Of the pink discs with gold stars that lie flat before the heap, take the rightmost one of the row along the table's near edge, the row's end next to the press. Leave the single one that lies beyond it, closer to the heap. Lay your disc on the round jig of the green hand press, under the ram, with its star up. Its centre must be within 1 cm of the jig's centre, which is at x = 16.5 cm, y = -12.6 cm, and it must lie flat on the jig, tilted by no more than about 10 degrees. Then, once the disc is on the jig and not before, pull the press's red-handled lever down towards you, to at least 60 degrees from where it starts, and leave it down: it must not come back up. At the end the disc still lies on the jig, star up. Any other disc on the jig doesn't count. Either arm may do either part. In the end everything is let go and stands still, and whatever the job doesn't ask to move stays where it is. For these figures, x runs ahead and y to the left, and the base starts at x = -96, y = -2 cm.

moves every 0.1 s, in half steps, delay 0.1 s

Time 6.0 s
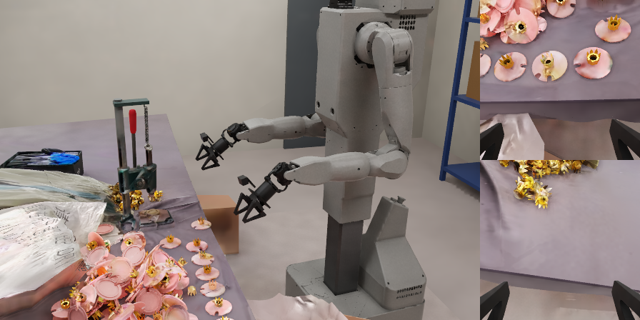C521 R455704777424561480467489594089e600672819 L499703641428561467470516594089e639672698 E500544

B519493500
B519494500
B519494500
B519493500
B519493500
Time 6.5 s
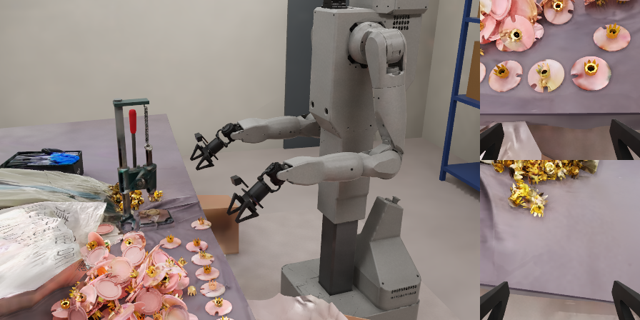C521 R448704777424561480467489594089e594672819 L492703641428561467470516594089e633672698 E500544

B519493500
B519493500
B519493500
B519493500
B519493500
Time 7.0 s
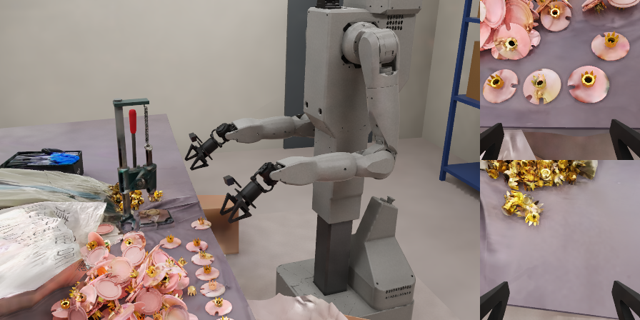C521 R442704777424561480467489594089e588672819 L486703641428561467470516594089e627672698 E500544

B519493500
B519493500
B514495500
B509496500
B505498500
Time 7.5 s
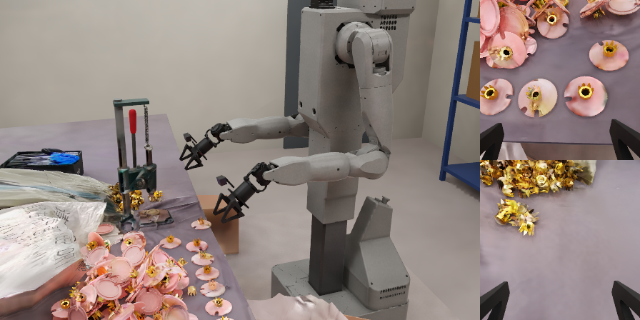C521 R437704777424561480467489594089e583672819 L481703641428561467470516594089e623672698 E500544

hold
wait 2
L507508528500502506495
L513514555502502513495
L518526576504504514490
L518534584504504512492
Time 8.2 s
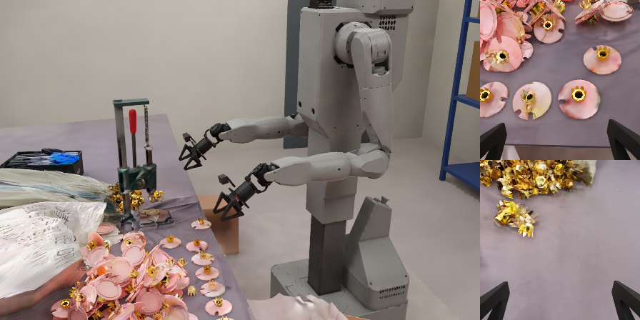C521 R437704777424561480467489594089e582672819 L482705649424556468470513595081e625672702 E500544

L516528575504504514500
L512514546502502511500
L510518546503502510492
L506520557502502513492
L506526568501502515500
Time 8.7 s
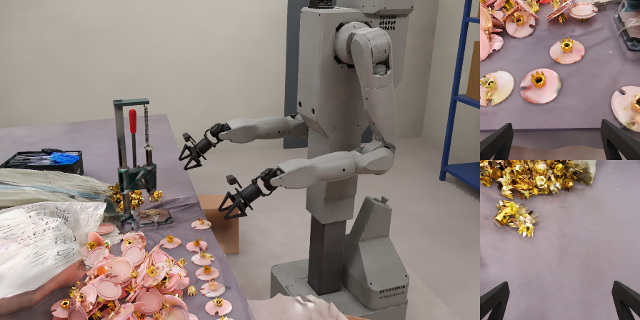C521 R437704777424561480467489594089e582672819 L484708662417547470471508595069e632672711 E500544

L508530558504502508500
L507534549504502508493e516496508
L497526552502502513493e512498502
L497528546500502513495
L498528544501502509500
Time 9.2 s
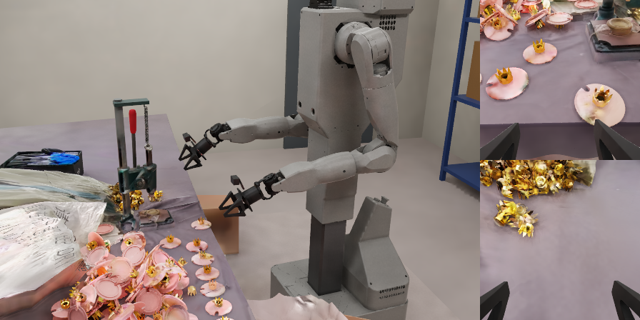C521 R437704777424561480467489594089e582672819 L483714677412539474473504596062e635671716 E500544

L499518527
L495514520501502504494
L488512517500502506494e494502485
L487516519501500504500e493502483
L487510513501500504500
